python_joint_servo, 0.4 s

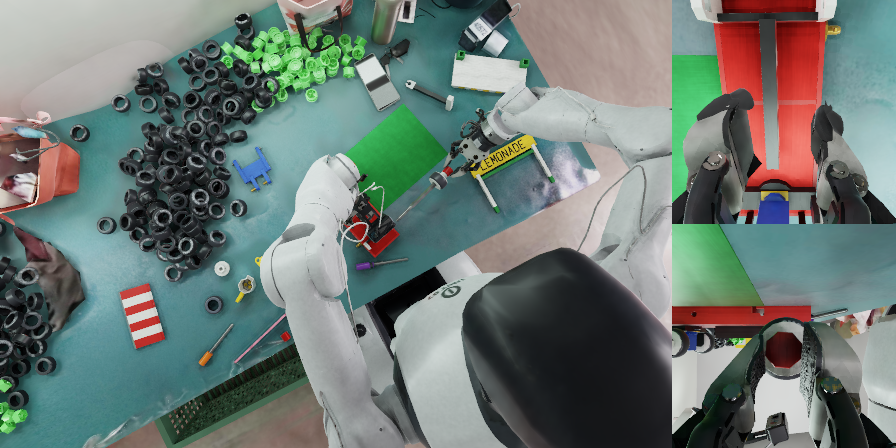R joints 1 -37 -47 -75 108 39 40, 325 -241 67, -17 69 -70, -97 -24 0, 23. L joints -20 -98 66 -74 74 -28 41, 327 49 104, -38 -10 -92, -24 97 0, 36. Camera 296 130 1265, 4 -2 -100, -48 -88 0
right.servo_j([0.015, -0.639, -0.813, -1.306, 1.885, 0.676, 0.704])
right.gripper.move(0.023)
left.servo_j([-0.356, -1.711, 1.152, -1.293, 1.295, -0.481, 0.723])
left.gripper.move(0.036)

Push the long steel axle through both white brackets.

right.servo_j([0.025, -0.645, -0.826, -1.306, 1.886, 0.676, 0.705])
right.gripper.move(0.000)
left.servo_j([-0.314, -1.720, 1.126, -1.244, 1.307, -0.513, 0.731])
left.gripper.move(0.034)
